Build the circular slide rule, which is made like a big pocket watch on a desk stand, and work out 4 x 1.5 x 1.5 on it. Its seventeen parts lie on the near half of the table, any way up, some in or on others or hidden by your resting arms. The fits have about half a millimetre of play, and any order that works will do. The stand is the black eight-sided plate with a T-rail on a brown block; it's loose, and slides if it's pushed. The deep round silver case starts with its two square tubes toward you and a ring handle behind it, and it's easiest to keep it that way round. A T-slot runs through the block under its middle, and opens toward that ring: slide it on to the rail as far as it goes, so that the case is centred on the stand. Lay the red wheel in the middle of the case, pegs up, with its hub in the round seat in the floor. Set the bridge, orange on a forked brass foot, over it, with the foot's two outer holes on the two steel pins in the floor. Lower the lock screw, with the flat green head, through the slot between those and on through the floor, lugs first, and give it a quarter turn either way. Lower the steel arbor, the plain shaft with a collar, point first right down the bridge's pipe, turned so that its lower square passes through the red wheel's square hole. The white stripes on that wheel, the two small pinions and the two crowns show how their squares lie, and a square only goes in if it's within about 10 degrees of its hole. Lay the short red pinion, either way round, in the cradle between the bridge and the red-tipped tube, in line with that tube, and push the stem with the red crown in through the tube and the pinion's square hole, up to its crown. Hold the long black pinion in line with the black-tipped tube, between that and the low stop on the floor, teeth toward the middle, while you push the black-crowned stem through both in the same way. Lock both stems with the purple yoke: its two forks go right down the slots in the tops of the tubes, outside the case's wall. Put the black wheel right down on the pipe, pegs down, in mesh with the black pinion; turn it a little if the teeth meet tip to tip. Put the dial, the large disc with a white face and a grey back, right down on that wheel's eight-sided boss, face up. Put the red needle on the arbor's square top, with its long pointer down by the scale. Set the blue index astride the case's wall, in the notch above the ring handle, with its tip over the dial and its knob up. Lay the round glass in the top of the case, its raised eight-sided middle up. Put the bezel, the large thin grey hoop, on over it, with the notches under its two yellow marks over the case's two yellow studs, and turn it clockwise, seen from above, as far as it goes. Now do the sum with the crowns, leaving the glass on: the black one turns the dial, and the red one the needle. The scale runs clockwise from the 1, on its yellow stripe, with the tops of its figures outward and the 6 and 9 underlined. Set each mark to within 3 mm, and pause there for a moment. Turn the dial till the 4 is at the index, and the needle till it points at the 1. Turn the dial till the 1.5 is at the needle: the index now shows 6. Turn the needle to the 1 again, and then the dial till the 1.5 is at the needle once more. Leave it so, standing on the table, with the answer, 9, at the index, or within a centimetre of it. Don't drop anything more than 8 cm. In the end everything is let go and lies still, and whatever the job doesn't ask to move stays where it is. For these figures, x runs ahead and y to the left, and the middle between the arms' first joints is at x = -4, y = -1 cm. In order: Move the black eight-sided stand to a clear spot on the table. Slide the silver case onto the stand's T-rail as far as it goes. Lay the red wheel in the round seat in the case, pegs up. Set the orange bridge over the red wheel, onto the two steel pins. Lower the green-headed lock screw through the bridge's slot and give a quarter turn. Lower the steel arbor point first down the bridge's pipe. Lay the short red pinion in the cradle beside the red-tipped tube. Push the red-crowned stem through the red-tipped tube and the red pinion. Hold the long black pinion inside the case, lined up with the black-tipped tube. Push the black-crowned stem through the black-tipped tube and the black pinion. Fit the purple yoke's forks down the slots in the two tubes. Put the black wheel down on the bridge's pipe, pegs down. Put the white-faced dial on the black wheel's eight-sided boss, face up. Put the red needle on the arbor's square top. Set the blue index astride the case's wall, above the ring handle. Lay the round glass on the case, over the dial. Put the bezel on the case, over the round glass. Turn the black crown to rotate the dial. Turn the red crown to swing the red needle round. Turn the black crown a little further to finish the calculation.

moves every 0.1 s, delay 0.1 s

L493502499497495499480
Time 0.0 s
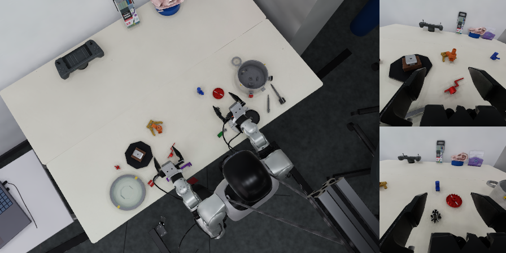C579 R529842347436516575576498565082e583836275 L470846292454523586586485550082e519834219

L486504497494490498480
L478506496490485497489
L474508493488483497500
L473509492487482496500
